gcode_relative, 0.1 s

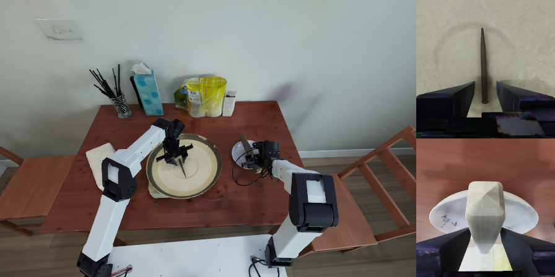R 420 -308 64, 64 13 -75, -21 98 -1, 40. L 406 44 72, -7 -16 -98, -29 95 -14, 30. Camera -71 -67 831, 63 -3 -77, -5 -100 0

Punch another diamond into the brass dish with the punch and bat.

T1 G91 G1 X-0.1 Y0.3 Z-0.1 A-0.2 B0.2 C0.2 S0.0
T2 G91 G1 X-0.3 Y-0.1 Z0.0 A0.0 B0.0 C0.0 S0.0
